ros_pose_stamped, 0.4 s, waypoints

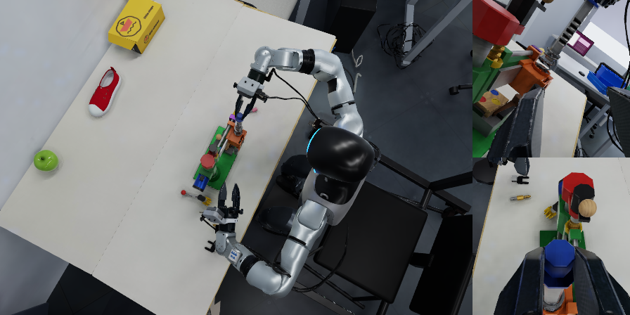R 306 -32 290, -3 87 -49, 100 4 1, 16. L 240 156 203, 41 -90 13, -76 -26 59, 39. Camera 156 274 1159, 11 -21 -97, -88 -47 0
right_pose: {position: {x: 0.3057, y: -0.0322, z: 0.2898}, orientation: {x: -0.595, y: -0.625, z: -0.354, w: 0.360}}
right_gripper: {position: 0.0158}
left_pose: {position: {x: 0.2396, y: 0.1559, z: 0.2029}, orientation: {x: 0.637, y: -0.166, z: 0.471, w: 0.587}}
left_gripper: {position: 0.0391}

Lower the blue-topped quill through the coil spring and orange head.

right_pose: {position: {x: 0.3057, y: -0.0316, z: 0.2784}, orientation: {x: -0.594, y: -0.624, z: -0.356, w: 0.361}}
right_gripper: {position: 0.0000}
left_pose: {position: {x: 0.2389, y: 0.1550, z: 0.2032}, orientation: {x: 0.637, y: -0.167, z: 0.469, w: 0.589}}
left_gripper: {position: 0.0401}
